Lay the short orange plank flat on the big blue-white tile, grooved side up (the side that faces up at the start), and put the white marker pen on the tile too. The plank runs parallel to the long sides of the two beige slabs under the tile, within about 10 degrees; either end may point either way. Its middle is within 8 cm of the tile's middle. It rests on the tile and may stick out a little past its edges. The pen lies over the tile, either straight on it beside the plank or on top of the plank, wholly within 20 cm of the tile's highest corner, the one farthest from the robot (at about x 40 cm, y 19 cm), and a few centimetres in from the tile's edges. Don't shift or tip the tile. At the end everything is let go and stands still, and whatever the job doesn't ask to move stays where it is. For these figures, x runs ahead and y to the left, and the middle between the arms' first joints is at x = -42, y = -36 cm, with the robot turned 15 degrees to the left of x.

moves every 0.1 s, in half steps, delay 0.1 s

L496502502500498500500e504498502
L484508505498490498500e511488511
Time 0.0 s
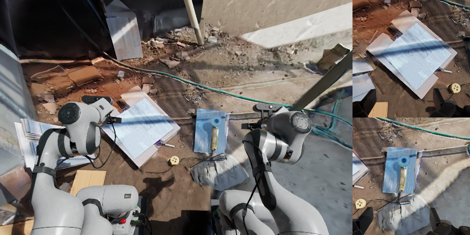C556 R601698369502588547600501495089e576654221 L422696377501588548600501496090e432656226

L463518512494476496500e525474522
L439532518492460494500e542458541
L410544524489446491500e554442560
L386558529487434491500e563426584
L364572526485422489500e567416606
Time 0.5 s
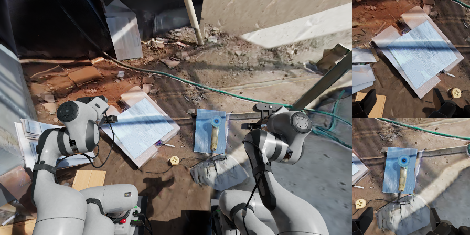C556 R601698369502588547600501495089e576654221 L414701378497590544599496515090e437652230

L346584520483410489500e562408630
L329598507481402487500e549406651
L316610492479394485500e529408670
L307622474479390483500e504414685
L302636456481384483500e476424693
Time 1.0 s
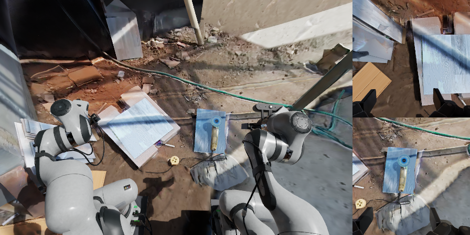C556 R601698369502588547600501495089e576654221 L385720377485595529571490569090e446638252

L306648434481380481500e446438693
L315660410483378481500e416454685
L329670389483378479500e387470671
L348676372485378479500e362488650
L370680362487380479500e342506624
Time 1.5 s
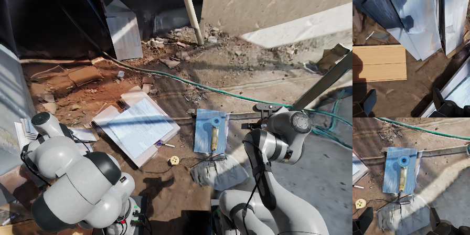C556 R601698369502588547600501495089e576654221 L352750359487599506498494600090e437628282

L395682355487382479500e330522598
L421680353489384479500e323536567
L445674354489388481500e327548541
L465666358491394481500e333558514
L486656371493400482500e342564488
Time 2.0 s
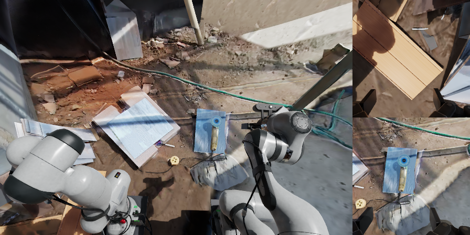C556 R601698369502588547600501495089e576654221 L338784329503600494429506570090e409632298

L501642388495410484500e360566471
L512624411497420486500e380566460
L516604431497430488500e402560458
L517582449499442490500e424552459
L514560465499456492500e446540465
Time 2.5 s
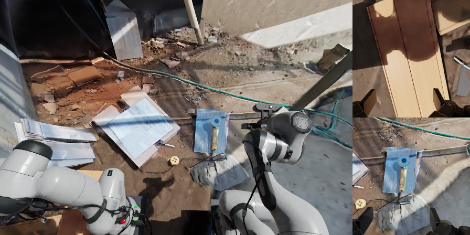C556 R601698369502588547600501495089e576654221 L341809307518598497404518520090e385643293

L505538480498470496500e466526474
L498518496498484500500e483514485
L494504504500492502500
L492496505
L494494504
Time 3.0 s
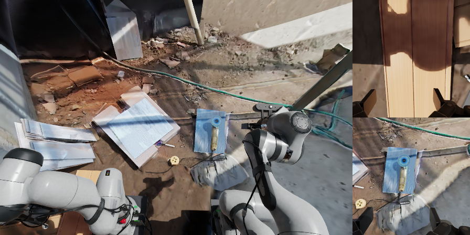C556 R601698369502588547600501495089e576654221 L343816303522598500403522504090e378648289

L494496500
L494496500
L494496500
L496496500
L496496500
L496496500
L496496500
L496496500
L496496500
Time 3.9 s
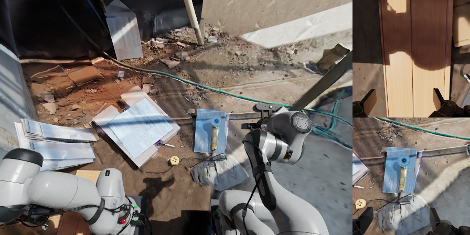C556 R601698369502588547600501495089e576654221 L343816304522598500402522504090e378648289

L498496500
hold
hold
hold
hold
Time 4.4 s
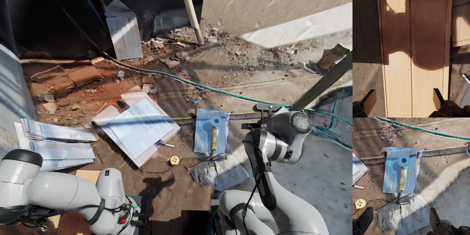C556 R601698369502588547600501495089e576654221 L342816304521598500402521504090e378649288

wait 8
L492514505
L481532511
L469556520502500500500
L456582529504498498500
L460586530
L456600531
L454606535504498496500
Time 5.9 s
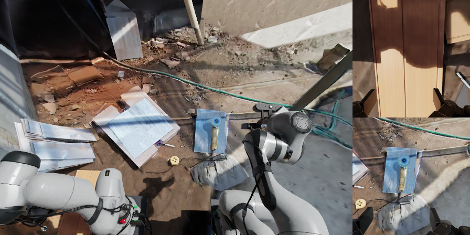C556 R601698369502588547600501495089e576654221 L337821306520598502402520503090e373653289

L458592529
L460594528504498498500
L462590524
L467586522
L475572518
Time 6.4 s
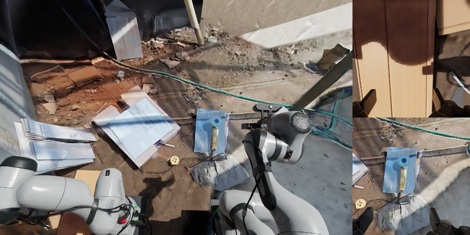C556 R601698369502588547600501495089e576654221 L331833311520598505402520503090e364665289

L481568515
L487564509
L492560505
L496556502
L496552500
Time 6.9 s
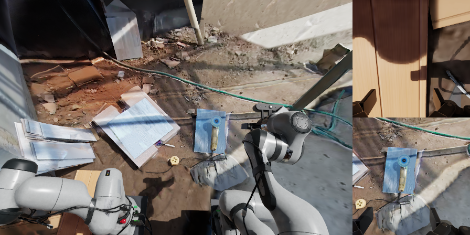C556 R601698369502588547600501495089e576654221 L328841313520598506402520503090e360672290

L498550498
L498550498
L498550498
L500548498
L500542498
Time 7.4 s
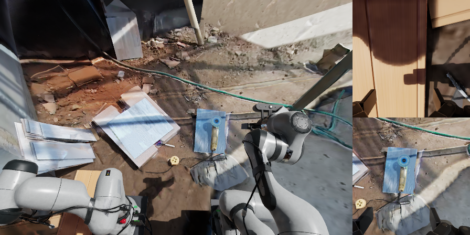C556 R601698369502588547600501495089e576654221 L328844314520598506402520503090e358675290

L500536498
L500532496
L500530496
L500528498
L500522500
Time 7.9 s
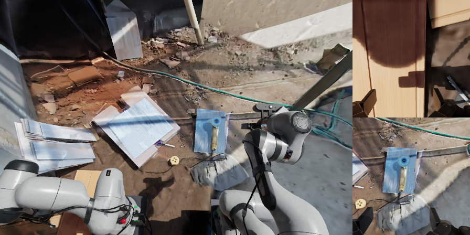C556 R601698369502588547600501495089e576654221 L328847313521598505402521503090e357678291

L500512502
hold
hold
hold
hold
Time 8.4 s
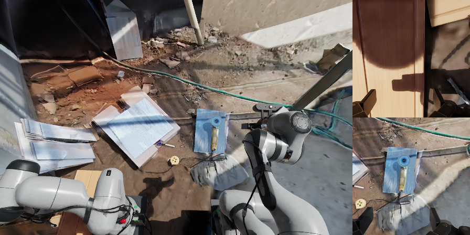C556 R601698369502588547600501495089e576654221 L327850313521598505402521503090e356680292

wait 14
L504498500
L504504500498500500500
L508506501496502500500
L510510501494502500500
L512512503492502499500
L512514503492502499500
L512516503
L512518503
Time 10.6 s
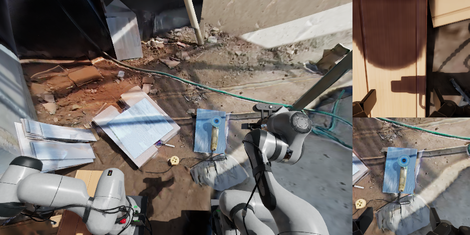C556 R601698369502588547600501495089e576654221 L328850313521598501402521503090e357680296

L516520499
L520522497
L524524498
L528526500
L530526498
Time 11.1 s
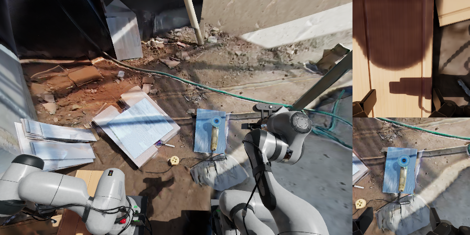C556 R601698369502588547600501495089e576654221 L331851313522598500402522503090e357681297

L532524496
L539522492
L543524491
L545522489
L545522489
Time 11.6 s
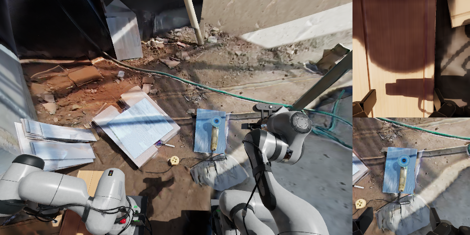C556 R601698369502588547600501495089e576654221 L335853312521598500402521503090e356681298

L543522491
L541522491
L543524491
L545522491
L547520491
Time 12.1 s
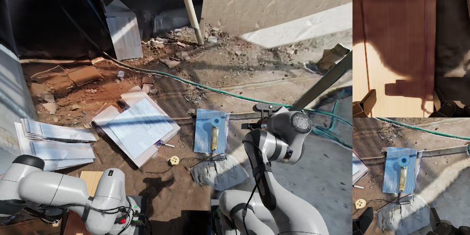C556 R601698369502588547600501495089e576654221 L341854310521598500402521502090e356682297

L547516491
L547518491
L547520489
L549518489
L549522489
